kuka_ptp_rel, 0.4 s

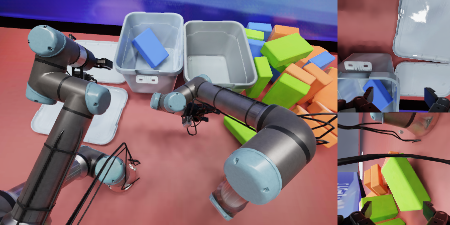R joints 129 -81 110 -64 -136 63, 279 -153 205, 1 -91 -41, -1 41 -91, 88. L joints 72 -127 111 -103 -82 -15, 371 365 428, 51 -1 -86, 1 100 -1, 88. Camera -134 49 999, 47 2 -88, 5 -100 0

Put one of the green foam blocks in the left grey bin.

R: PTP_REL {A1 -5.11, A2 9.99, A3 10.19, A4 -0.28, A5 -2.85, A6 9.74}
